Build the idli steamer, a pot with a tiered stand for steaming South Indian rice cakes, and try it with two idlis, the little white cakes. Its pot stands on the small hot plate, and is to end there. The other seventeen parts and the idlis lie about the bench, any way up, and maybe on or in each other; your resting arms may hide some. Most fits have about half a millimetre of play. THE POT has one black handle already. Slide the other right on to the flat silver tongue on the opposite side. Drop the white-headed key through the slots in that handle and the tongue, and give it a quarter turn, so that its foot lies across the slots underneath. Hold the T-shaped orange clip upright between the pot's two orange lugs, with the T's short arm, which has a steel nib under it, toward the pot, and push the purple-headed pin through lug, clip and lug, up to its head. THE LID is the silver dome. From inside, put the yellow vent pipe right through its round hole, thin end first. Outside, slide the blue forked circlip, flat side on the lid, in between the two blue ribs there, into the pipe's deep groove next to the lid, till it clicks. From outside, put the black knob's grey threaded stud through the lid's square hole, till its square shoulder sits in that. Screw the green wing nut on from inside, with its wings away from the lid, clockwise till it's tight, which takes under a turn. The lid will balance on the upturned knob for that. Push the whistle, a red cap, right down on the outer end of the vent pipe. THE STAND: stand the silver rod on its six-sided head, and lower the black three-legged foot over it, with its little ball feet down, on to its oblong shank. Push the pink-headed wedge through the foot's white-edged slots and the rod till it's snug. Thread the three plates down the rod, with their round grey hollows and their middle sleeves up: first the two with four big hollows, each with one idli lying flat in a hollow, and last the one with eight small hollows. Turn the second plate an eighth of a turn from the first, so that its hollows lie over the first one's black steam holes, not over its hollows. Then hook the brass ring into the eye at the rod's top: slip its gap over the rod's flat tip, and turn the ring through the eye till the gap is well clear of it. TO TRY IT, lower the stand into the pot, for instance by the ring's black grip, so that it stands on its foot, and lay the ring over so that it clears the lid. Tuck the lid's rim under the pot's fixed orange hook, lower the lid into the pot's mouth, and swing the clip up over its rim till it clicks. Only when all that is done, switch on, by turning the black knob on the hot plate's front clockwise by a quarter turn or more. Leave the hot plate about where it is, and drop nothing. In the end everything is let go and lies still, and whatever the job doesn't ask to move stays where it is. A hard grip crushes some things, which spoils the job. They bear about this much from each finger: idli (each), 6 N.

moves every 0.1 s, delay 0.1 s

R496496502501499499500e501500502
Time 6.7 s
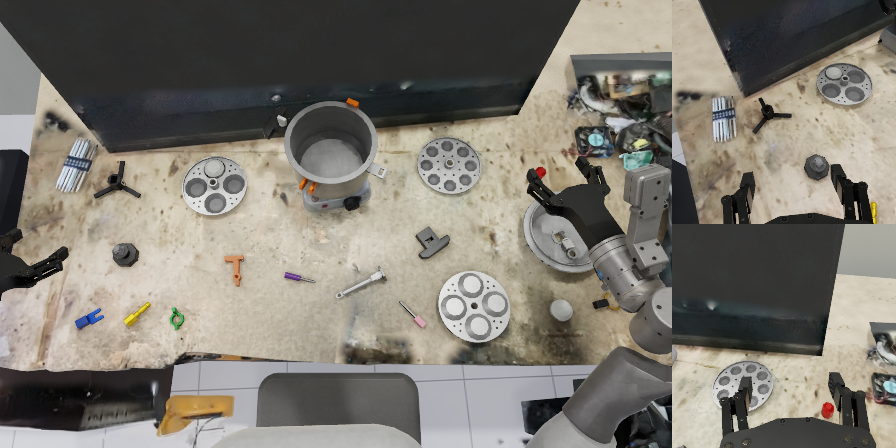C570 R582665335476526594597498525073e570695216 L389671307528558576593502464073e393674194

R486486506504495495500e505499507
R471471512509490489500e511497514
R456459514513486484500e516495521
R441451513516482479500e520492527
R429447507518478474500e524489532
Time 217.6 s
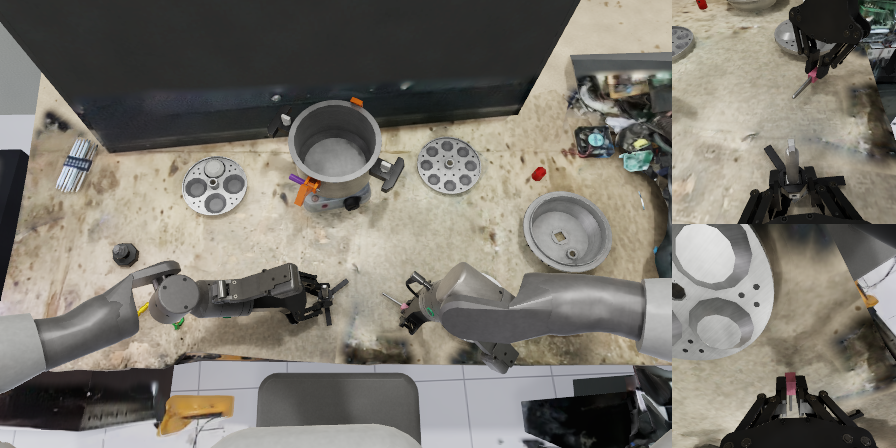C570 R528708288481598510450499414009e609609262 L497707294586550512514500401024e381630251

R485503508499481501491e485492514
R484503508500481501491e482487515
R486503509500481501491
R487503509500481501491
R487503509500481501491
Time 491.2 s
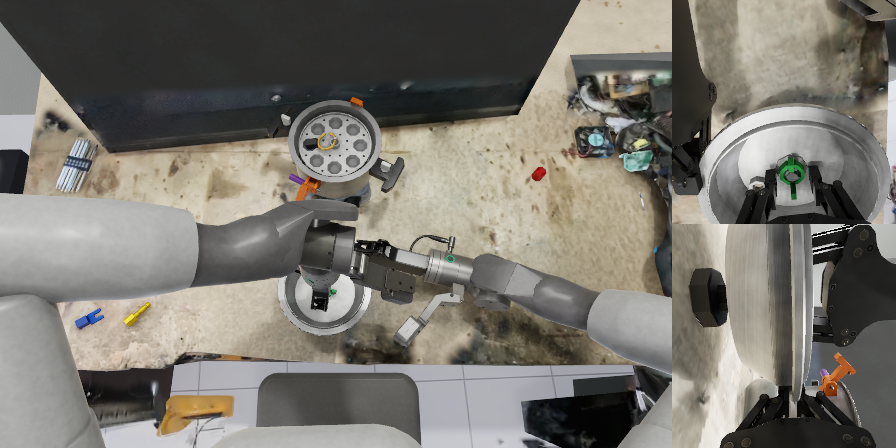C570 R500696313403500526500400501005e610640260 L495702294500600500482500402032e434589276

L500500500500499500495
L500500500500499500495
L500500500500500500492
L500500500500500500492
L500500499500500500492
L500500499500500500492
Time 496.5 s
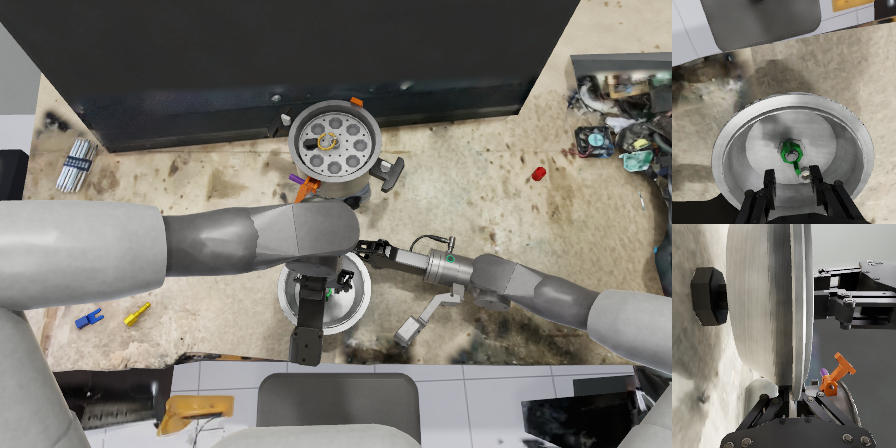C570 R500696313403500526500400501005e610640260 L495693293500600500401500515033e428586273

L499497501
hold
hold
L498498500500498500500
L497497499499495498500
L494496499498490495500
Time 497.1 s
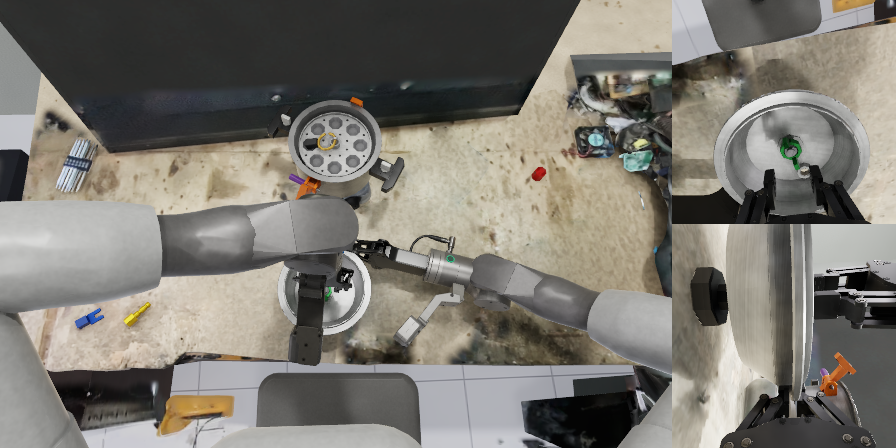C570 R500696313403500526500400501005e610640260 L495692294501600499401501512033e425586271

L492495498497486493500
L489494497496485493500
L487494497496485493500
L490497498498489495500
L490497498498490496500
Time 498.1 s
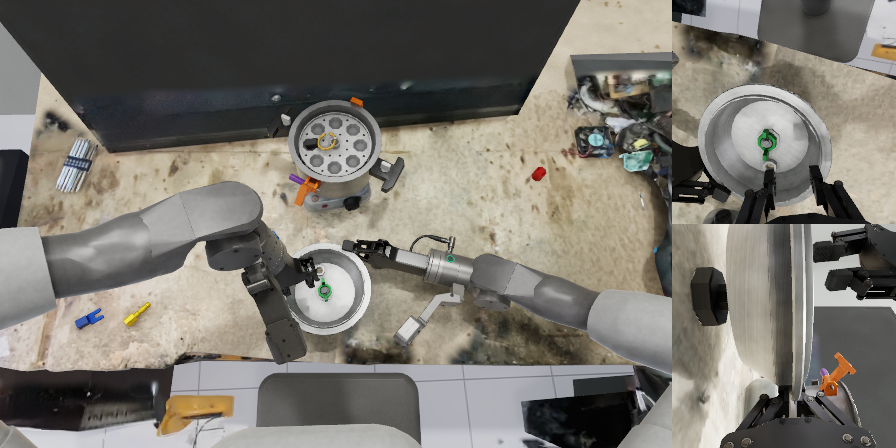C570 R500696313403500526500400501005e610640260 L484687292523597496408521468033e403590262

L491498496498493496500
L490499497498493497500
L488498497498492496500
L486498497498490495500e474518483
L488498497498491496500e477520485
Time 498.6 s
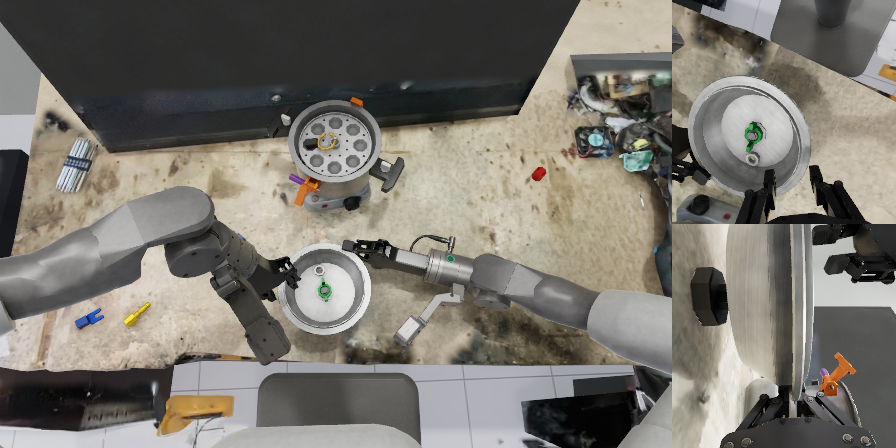C570 R500696313403500526500400501005e610640260 L478686291531595497415526454033e392595255

L489499495497492496500
L488499496498492496500
L486500496498492496500
L485499496498491496500
L485499496498491496500e481522478
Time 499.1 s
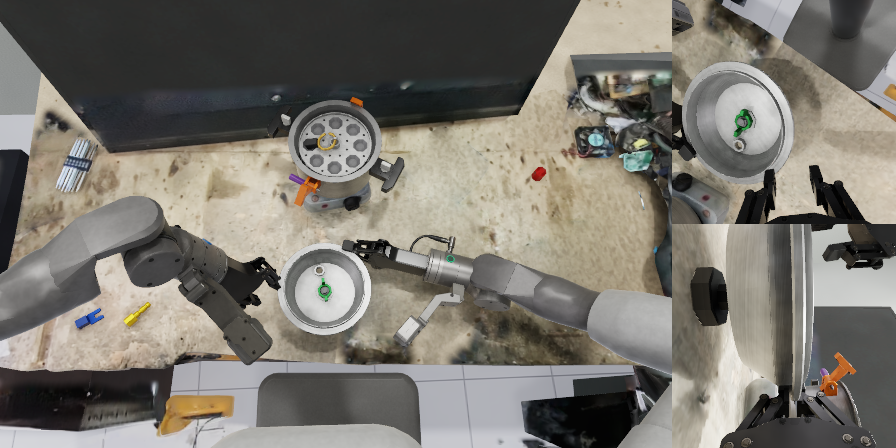C570 R500696313403500526500400501005e610640260 L471686290538592498425530441033e382603245

L486499496498492496500e483524478
L487500496498492495500
L486500497498492496500
L490500497498494497500
L491500497498494497500
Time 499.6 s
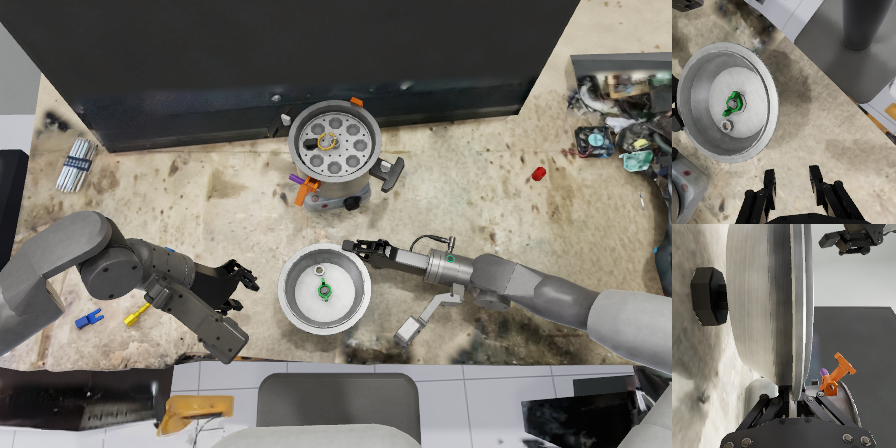C570 R500696313403500526500400501005e610640260 L464685289545589501436533431033e375613234

L488500496498493497500
L486500497498492497500
L486500497498492496500
L489500497499494497500
L489500497499494497500
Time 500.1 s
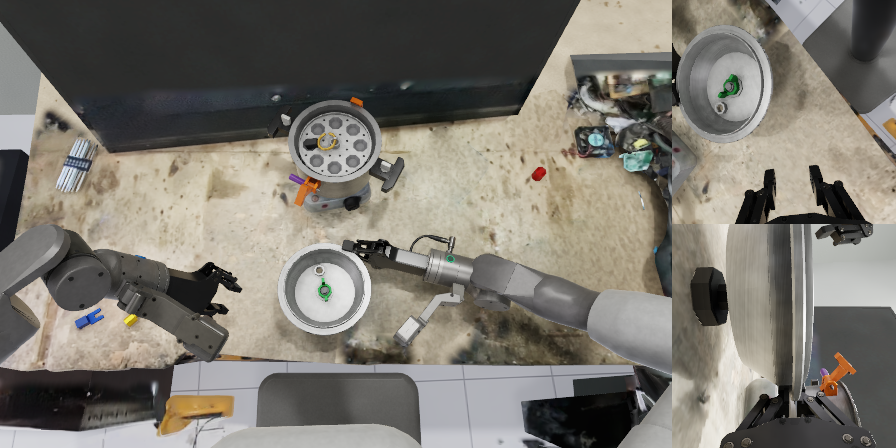C570 R500696313403500526500400501005e610640260 L458685287549587504447534422033e372621224

L488500497498493497500
L487501497498492496500
L487500497498492496500
L489500497499494497500
L489500498499494497500
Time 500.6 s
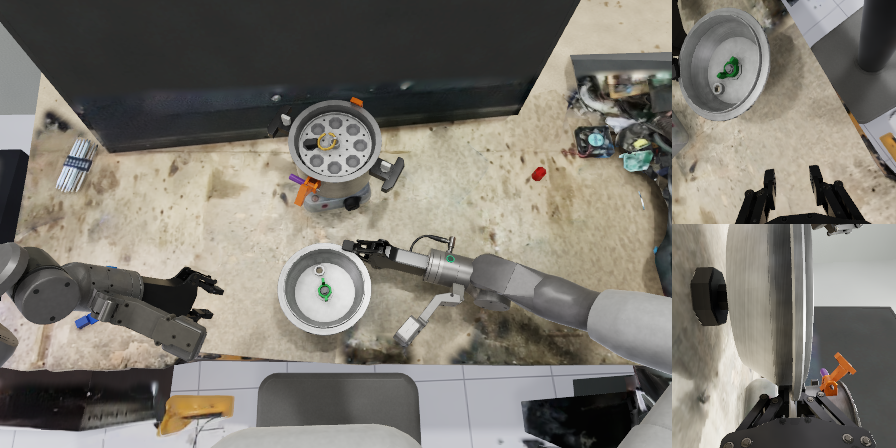C570 R500696313403500526500400501005e610640260 L451686286553584508459534415033e371629213

L488500497498493496500
L486501497498492496500
L485501498499492496500e503507478
L488501498499493497500e502501483
L488503497498493498500
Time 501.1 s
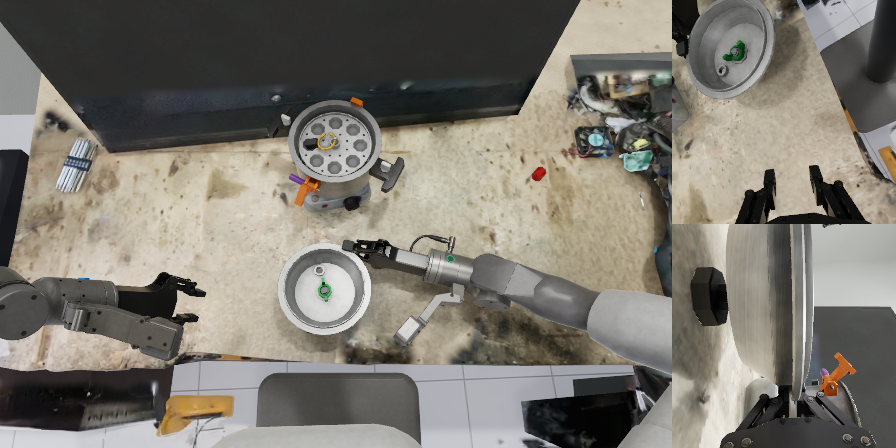C570 R500696313403500526500400501005e610640260 L445686285557581513472535411033e372636203

L487503497498493497500
L486502497498492496500
L485502498498492496500
L488502498498494497500e503497486
L489502498498494497500e503493486
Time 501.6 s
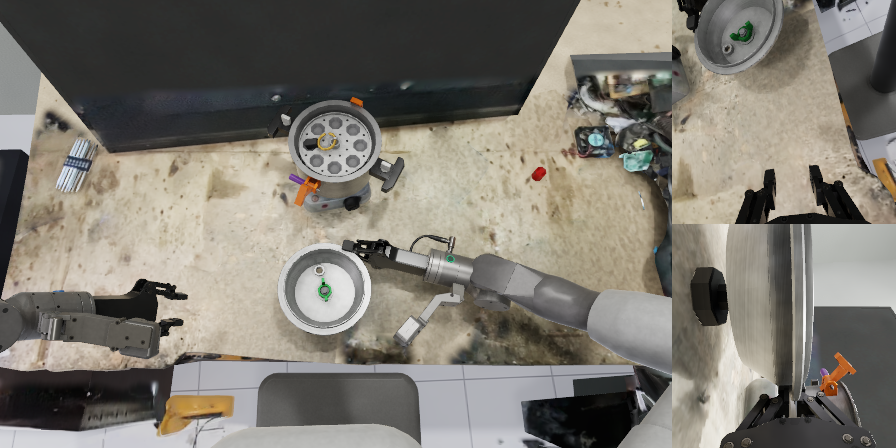C570 R500696313403500526500400501005e610640260 L439687284560578518485533407033e375638194

L486503497498492496500
L485503497498491496500
L485503498498491496500
L490502498498494497500e502488490
L489503498498494497500e502484490
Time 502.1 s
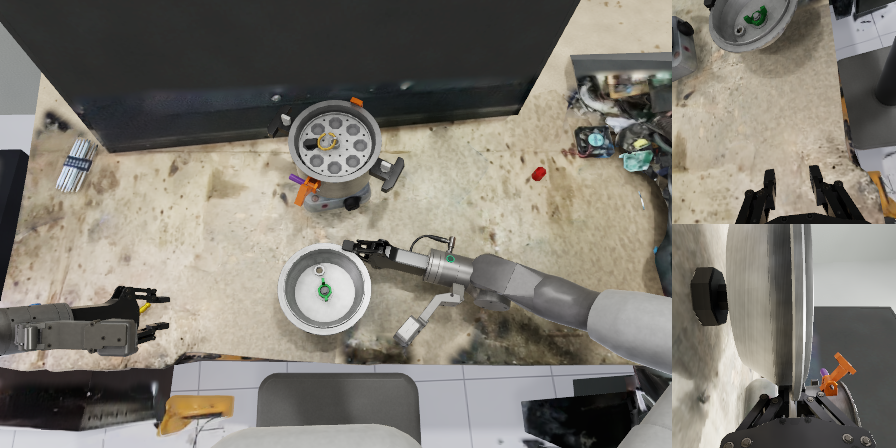C570 R500696313403500526500400501005e610640260 L432687283563574524500531405033e377638187

L487506497498493497500
L485505497498491496500
L485504497498491496500
L490503498498494497500e502486493
L491504498498494497500e501482494
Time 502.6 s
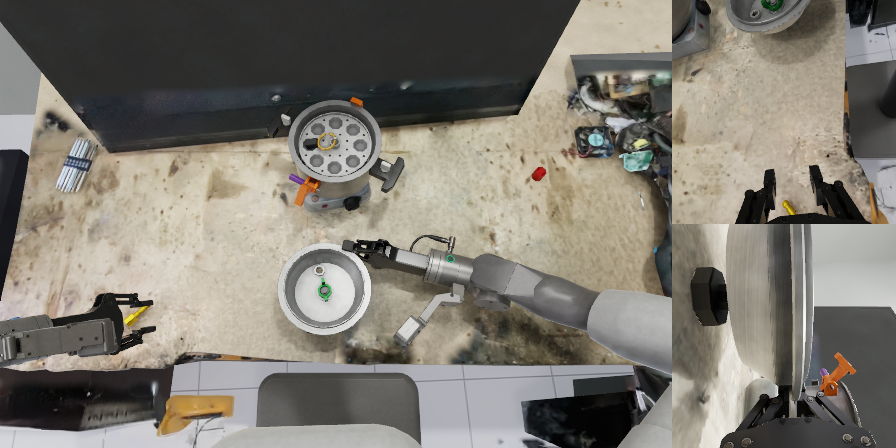C570 R500696313403500526500400501005e610640260 L426689282564571530514528405033e379634181

L488506497497493497500
L485506497497491496500
L486506498498491496500
L487507497498490496500e504487491
L487507497498490496500e504483493
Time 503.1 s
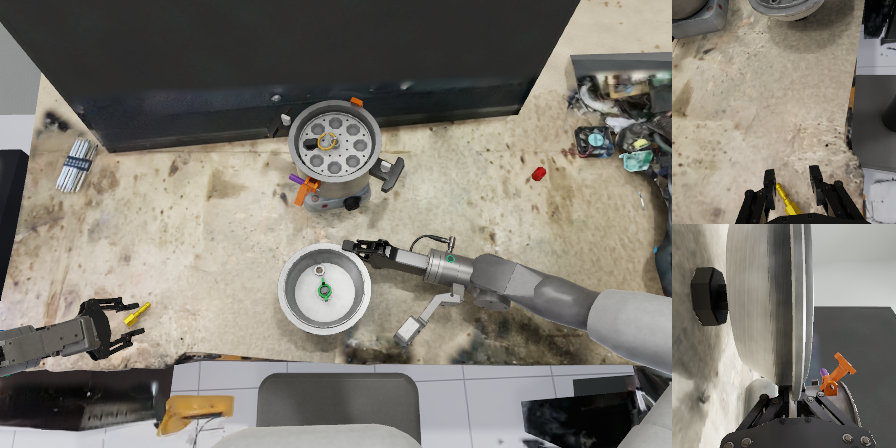C570 R500696313403500526500400501005e610640260 L420691282564568537530523407033e381630178

L486509495497490496500
L488507497497492496500
L489507498497492496500
L489507498498490496500
L489508497498490496500e502483498
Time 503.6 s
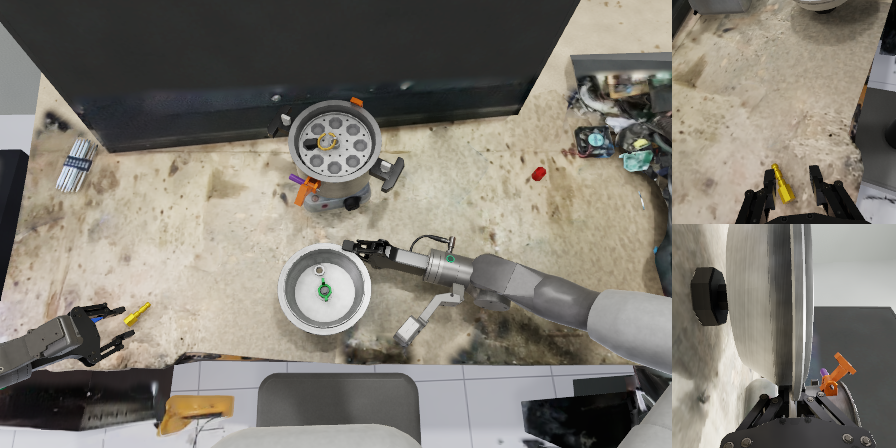C570 R500696313403500526500400501005e610640260 L414694281562564545546517413033e382625175

L490509496497492496500
L491508497497493497500
L493508498498493497500
L494507498498493497500
L494507497498494497500
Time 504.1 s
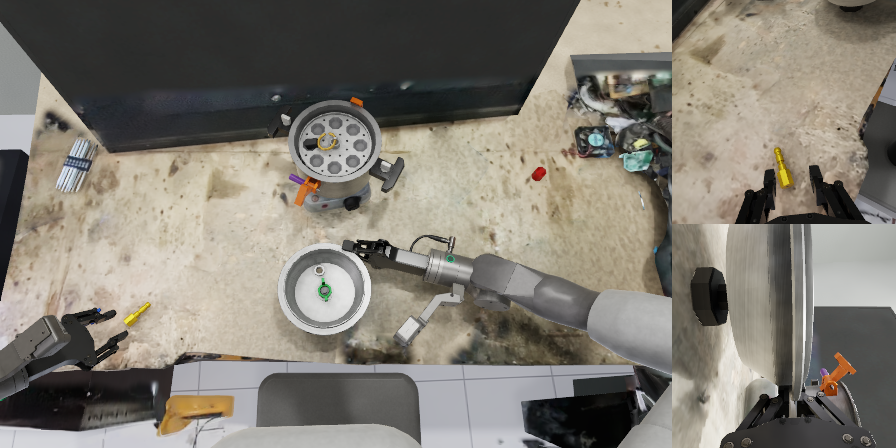C570 R500696313403500526500400501005e610640260 L411698280559562551558511419033e383619175

L494507497498495497500
L495506498499495498500
L496505499499495498500e499489504
L498505498498496498500
L498505499498497499500
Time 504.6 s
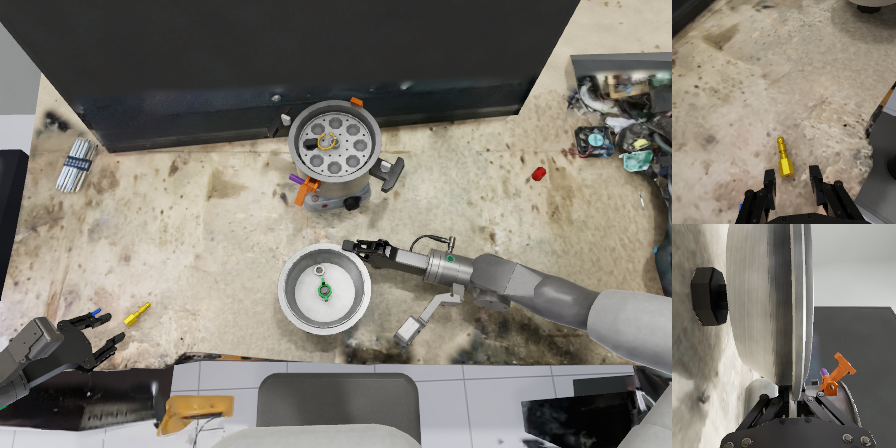C570 R500696313403500526500400501005e610640260 L408700279558561555565507424033e383616176

L498504500499497498500
L498505499499496498500e498491506
L497505499499496498500e498488507
L498505498498497499500
L498505499499497499500
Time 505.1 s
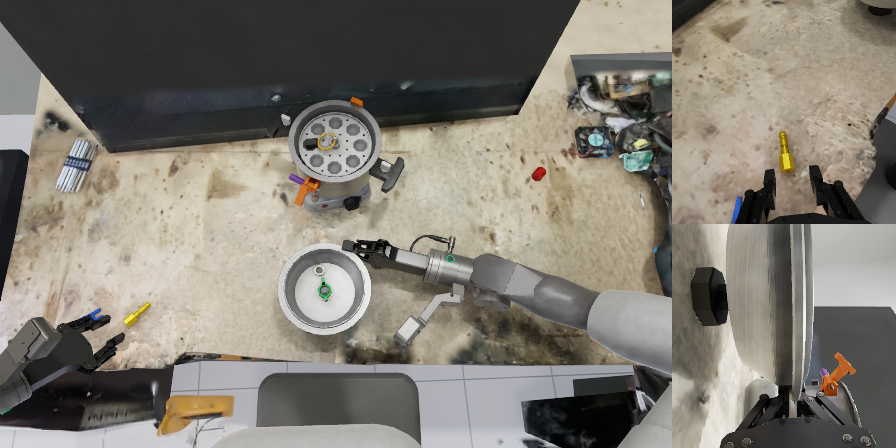C570 R500696313403500526500400501005e610640260 L407702279556560557570504428033e382613178

L499504499499497498500
L499504499499497498500e498492507
L498504500499496499500e498490508
L498506498498497499500
L500503499
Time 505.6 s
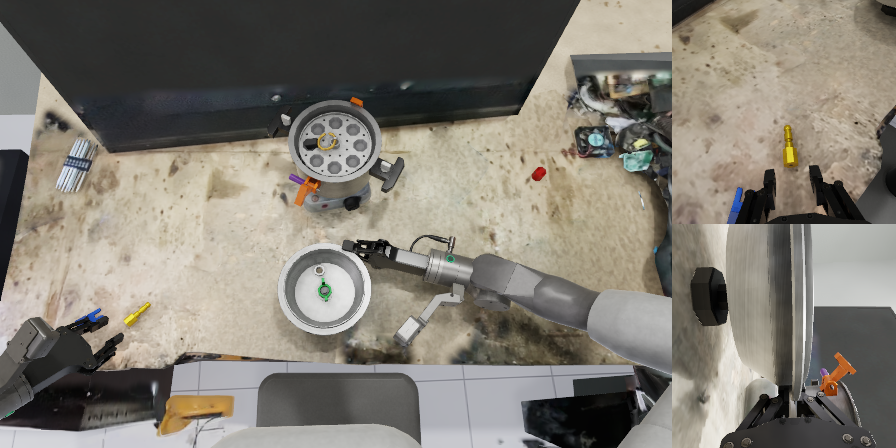C570 R500696313403500526500400501005e610640260 L406704279554560560574501432033e381611180

hold
hold
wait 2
L502503501
L503504503500500499500
L504505504
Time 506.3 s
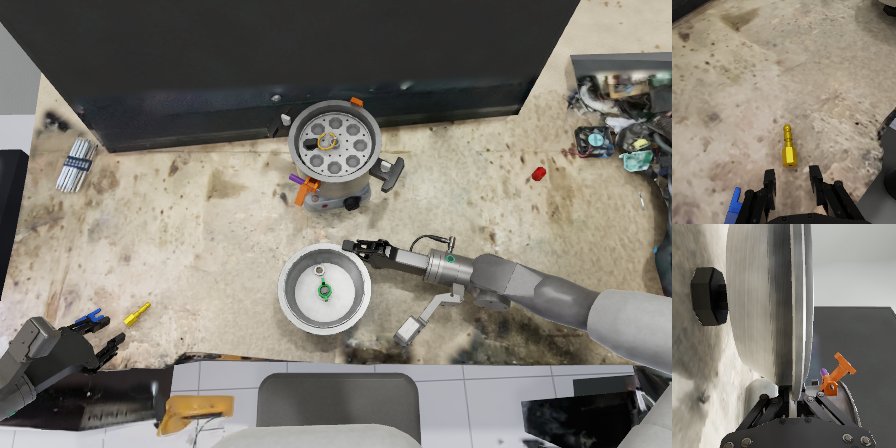C570 R500696313403500526500400501005e610640260 L407705280554559559574500433033e381610181

L503504504
L504503504e496496511
L503503504e495495512
L503504502500501499500
L503503502
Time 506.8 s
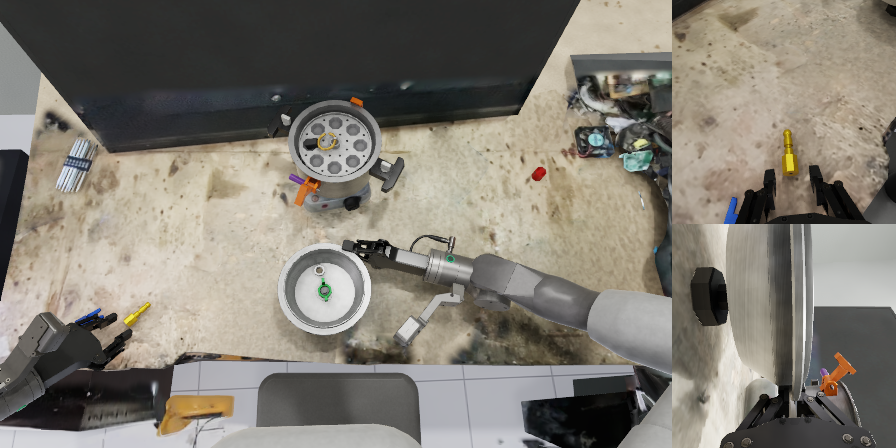C570 R500696313403500526500400501005e610640260 L408707282555559560574500432033e379610185

L502502501
L502502502
L502503502
L502503502e497497508
L502503502e498496508
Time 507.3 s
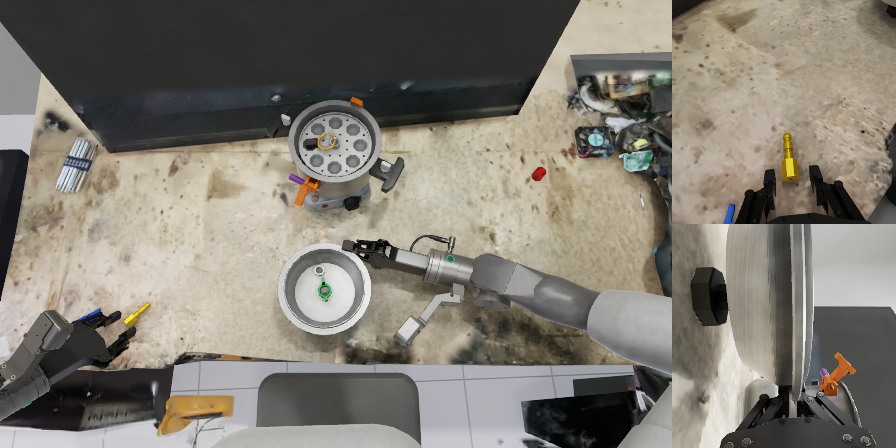C570 R500696313403500526500400501005e610640260 L409708283555558560574499432033e378611187

L503503502
L502502503
L502502503
L502502503
L502502503
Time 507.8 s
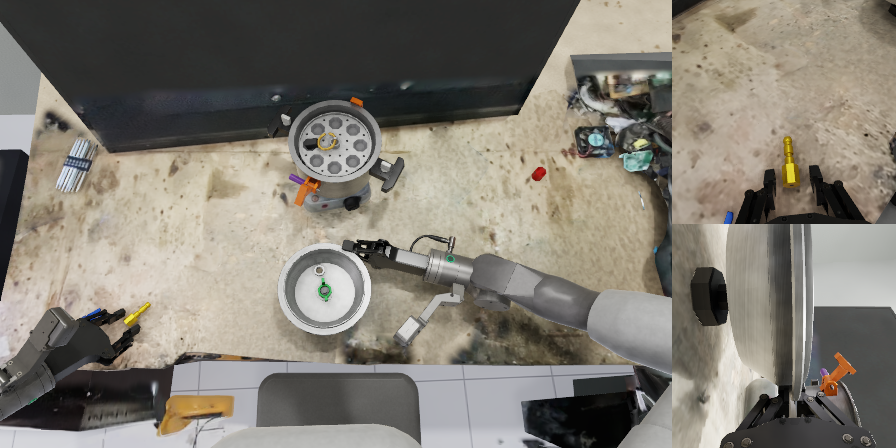C570 R500696313403500526500400501005e610640260 L410709284555558560574499432033e377611189

L502502502
hold
Le499497504
Le500496503
hold
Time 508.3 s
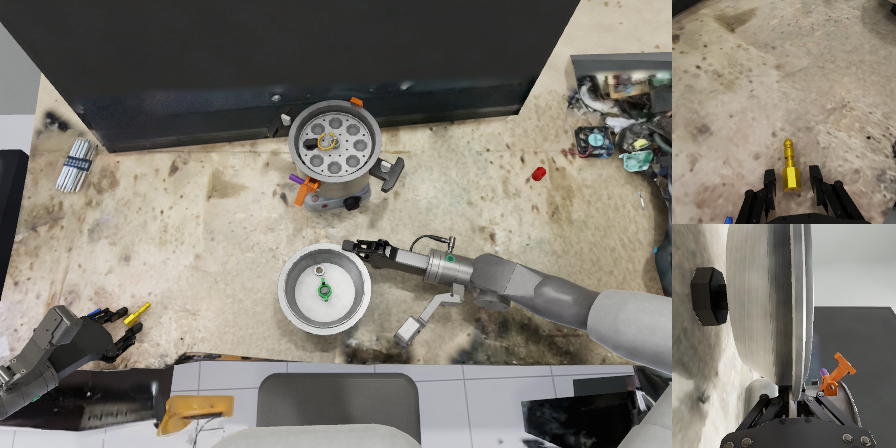C570 R500696313403500526500400501005e610640260 L411710284555558560574500432033e377611190

hold
hold
L500500499500500500468
L500500500500500500468
L500500500500500500480
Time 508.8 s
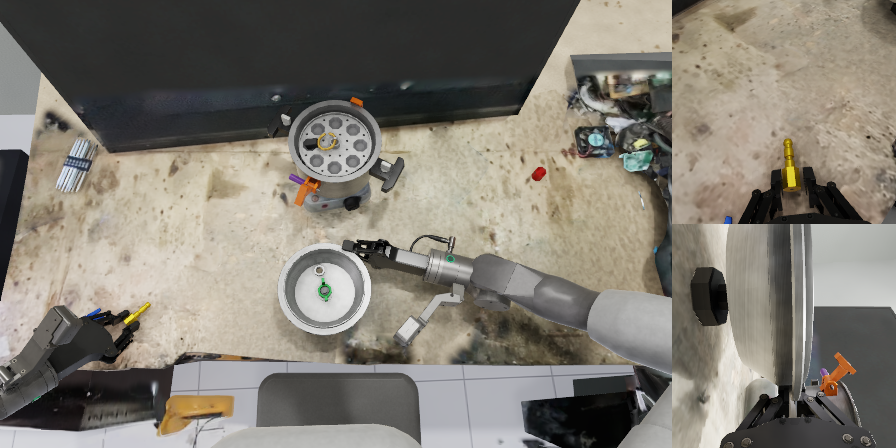C570 R500696313403500526500400501005e610640260 L411710284555558559574499432016e377610191

L500500500500500500486
L500500500500500500486
L500500500500500500486
L500496500
L500493500
L500489500
L501486500
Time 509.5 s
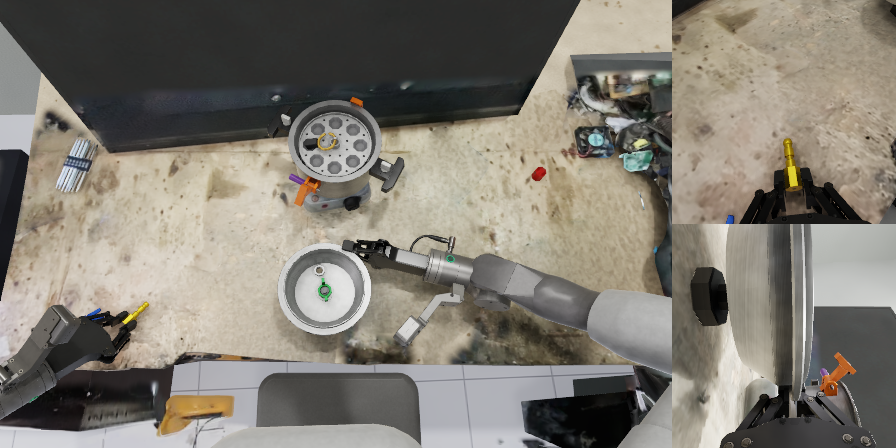C570 R500696313403500526500400501005e610640260 L410708284555559559574499432016e377609189

L501484501
L501488501
L501489500
L501486500
L501484500
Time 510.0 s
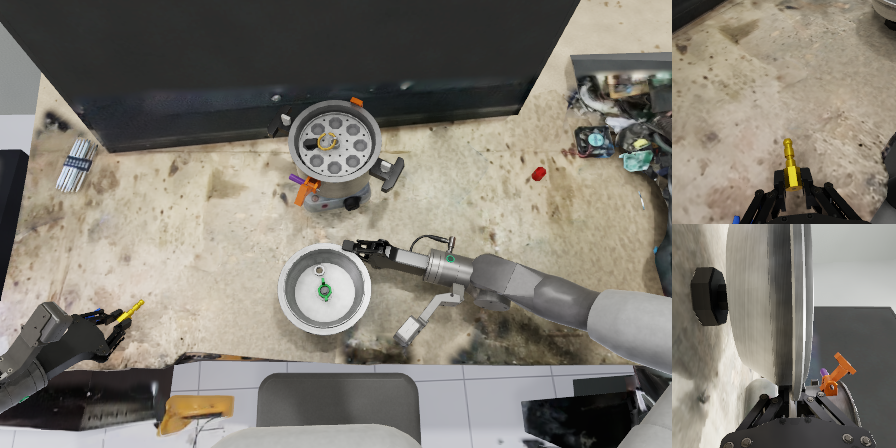C570 R500696313403500526500400501005e610640260 L411702284555559559574499432016e379607186

L501489501e503491499
L501492500e502492501
L500493499
L500495499
L501498500
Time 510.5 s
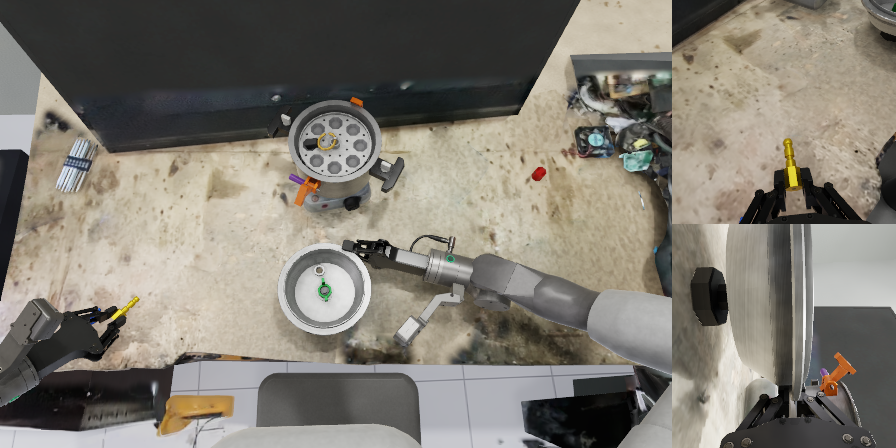C570 R500696313403500526500400501005e610640260 L410698285555559560574500433016e381604185

hold
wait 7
L504500501501501500490e499502500
L516500504501505499490e496508503
L532500509501511499490e491518509
L547498514502517499490e487526515
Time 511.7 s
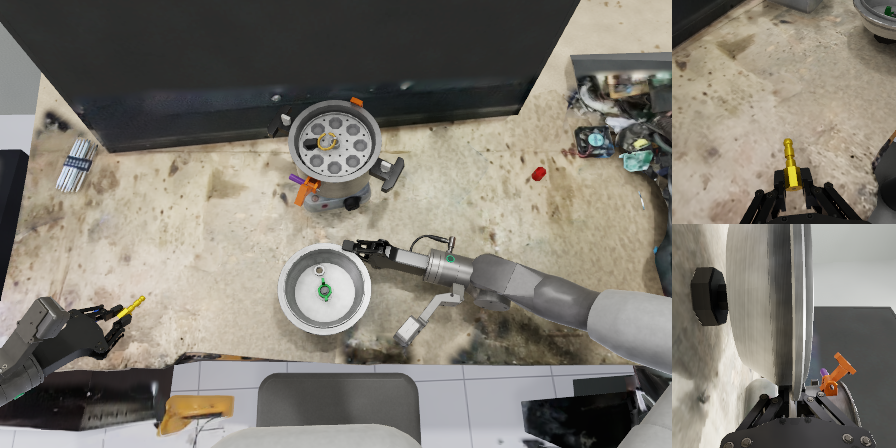C570 R500696313403500526500400501005e610640260 L417698286560558555568499427016e379608188

L559494518504521501490e484532523
L566489519506525503490e484534531
L569484518509529506490e485534540
L567480519511530510490e488530549
L564475519513529514490e492523557
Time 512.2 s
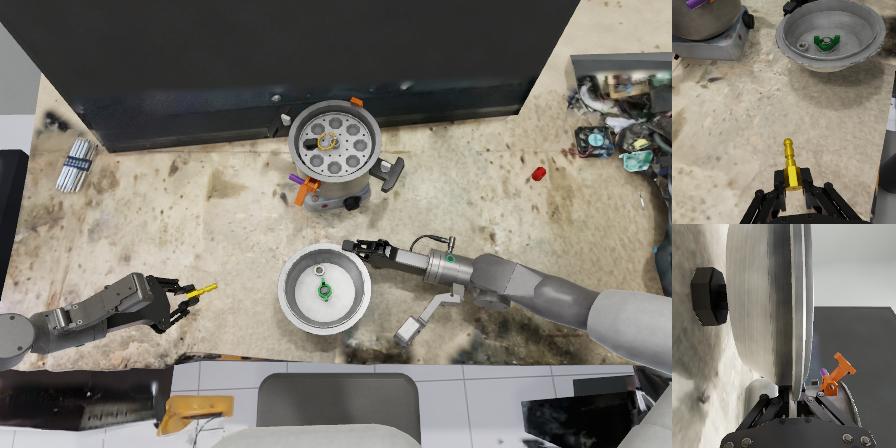C570 R500696313403500526500400501005e610640260 L448694294573561530529513405016e373621204

L558470520516529518490e497513562
L551466522520527522490e503502565
L543462524523523524490e509489564
L536457524525520525490e514476560
L531452525527516525490e519467554
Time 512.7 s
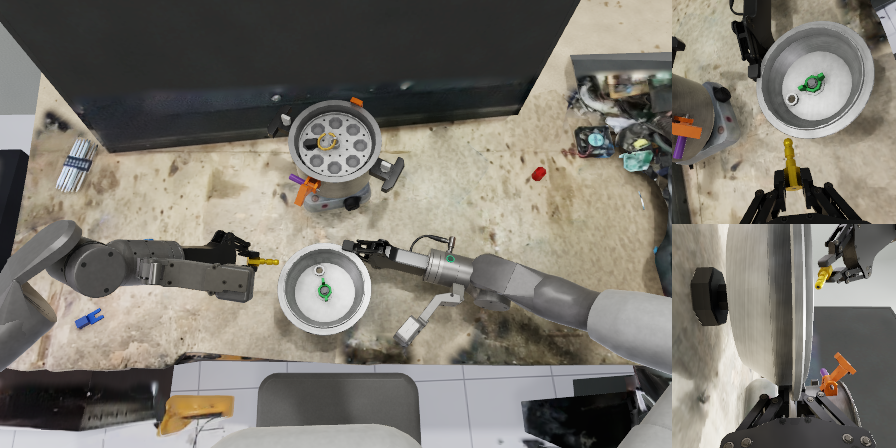C570 R500696313403500526500400501005e610640260 L471678305555580525475545414016e375621234

L527450523527513524490e523461546
L524449520527510521490e525458536
L521450517526507519490e526458526
L518455511522505516490e525461518
L515462507518504512490e521466511
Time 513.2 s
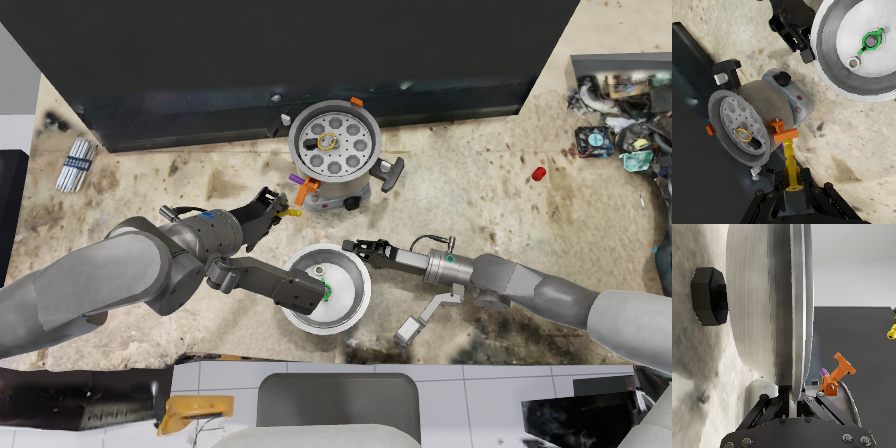C570 R500696313403500526500400501005e610640260 L482654315530578555444561445016e385604251

L511471505514503509490e516475505
L507483502509502505490e510485503
L503493501504501502490e504494501
L501499501
hold
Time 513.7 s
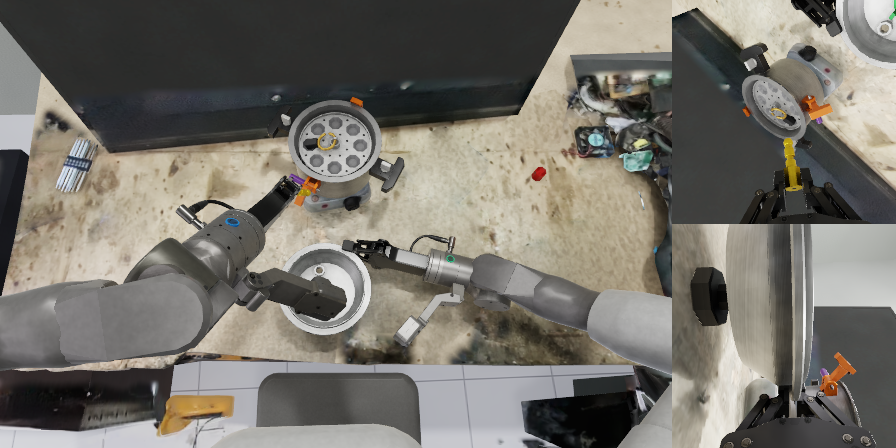C570 R500696313403500526500400501005e610640260 L485646316526572565437564455016e392595255

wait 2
L503505499499501502490e504498504
L509520496497505508490e514494512
L514540492494510516490e527490523
L516556488492514523490e539488531
L514564484492516527490e550489534
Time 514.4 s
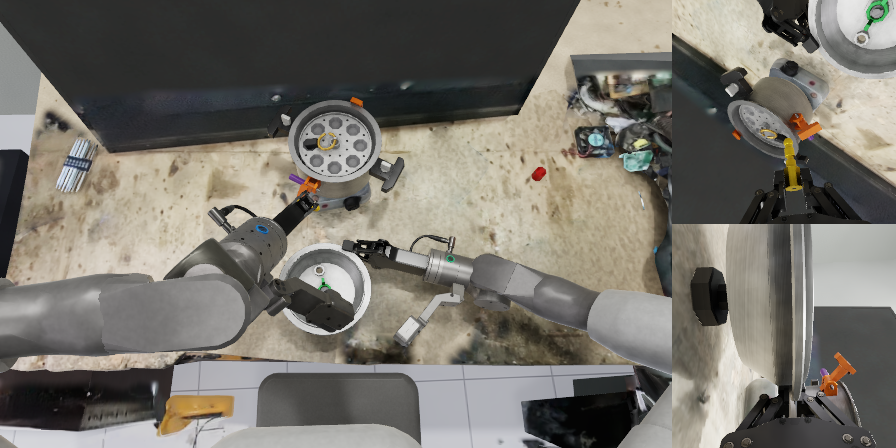C570 R500696313403500526500400501005e610640260 L490660313518580557420546461015e402593262

L510567482493517529490e556492533
L505563482494518529490e557496529
L500554484495516526490e553500523
L498540488497513520490e543502515
L498524493498508513490e527502509
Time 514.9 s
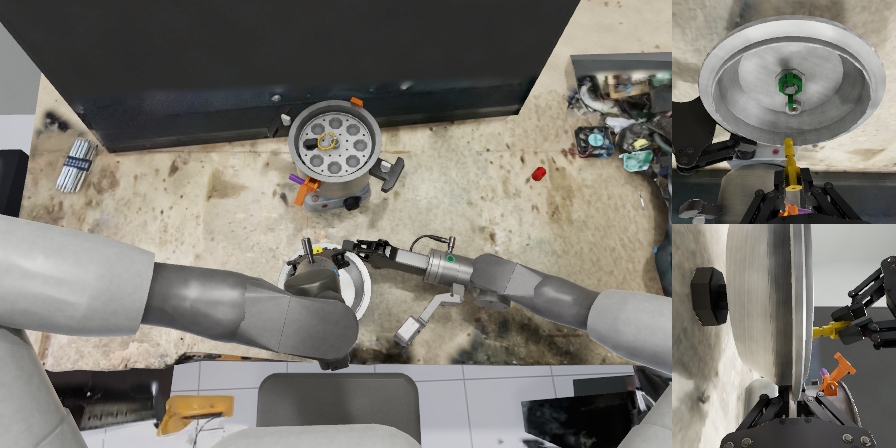C570 R500696313403500526500400501005e610640260 L493688304494588548401501485015e424590274

L498510498499503505490e511501504
L500502500
hold
hold
hold
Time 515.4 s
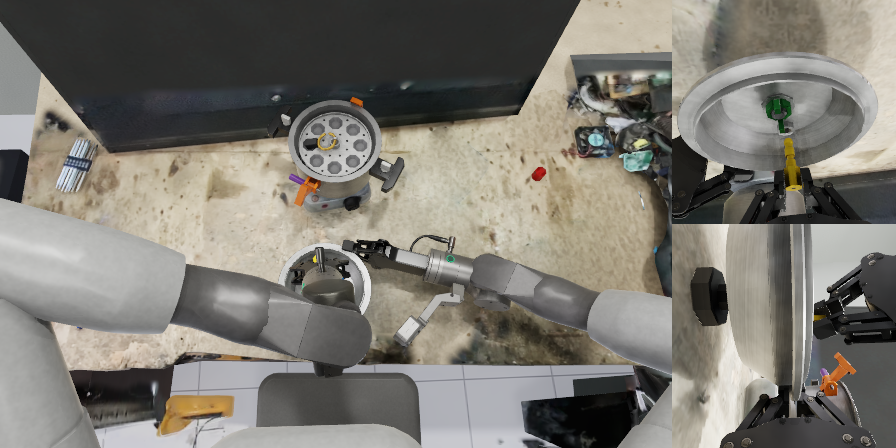C570 R500696313403500526500400501005e610640260 L492691304491588547401496488015e430590276

L500501500
L500503500
L500505500e511489496
L500505500e514487495
L499502503
L499501502
hold
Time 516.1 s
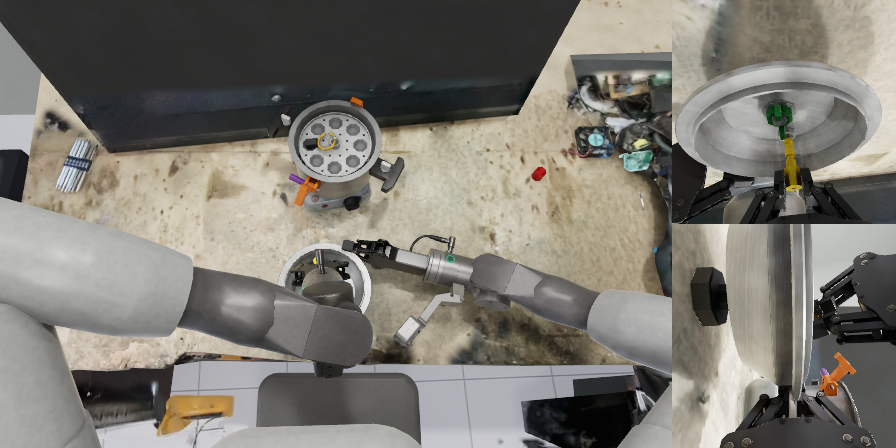C570 R500696313403500526500400501005e610640260 L492692303491588547401496488015e433587275

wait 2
L500500501
L501501501499500501490
L501502501
L500503500498500500490e506494497
L500503499e506493497
L500502502
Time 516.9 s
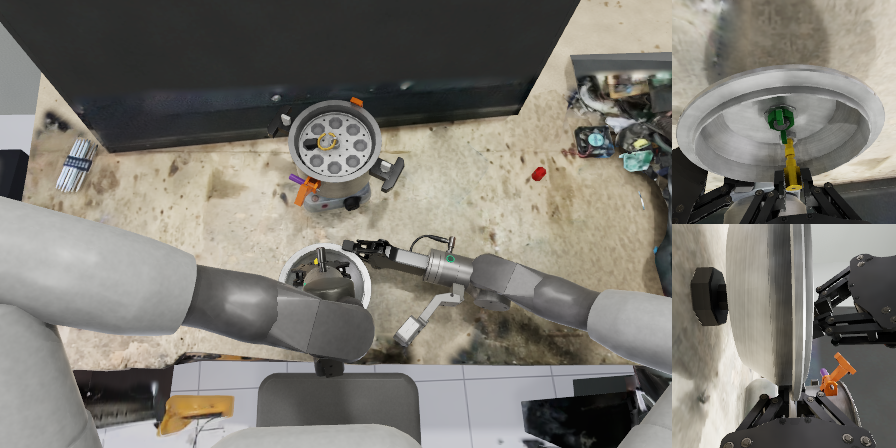C570 R500696313403500526500400501005e610640260 L492693304491589545401496488015e434586274

L500504500
L500504500
L500503500
hold
hold
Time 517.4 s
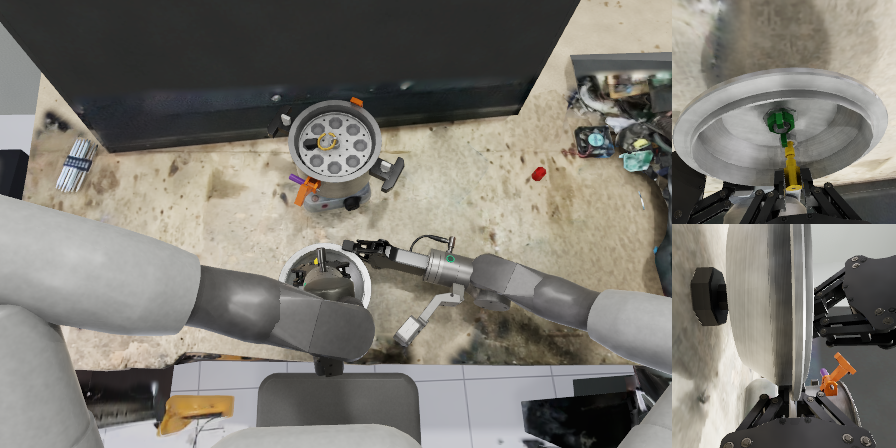C570 R500696313403500526500400501005e610640260 L492694304491589545401496488015e435586274

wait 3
L500501500
L500502500
L500503500
L500504500
L500505500
L499505500
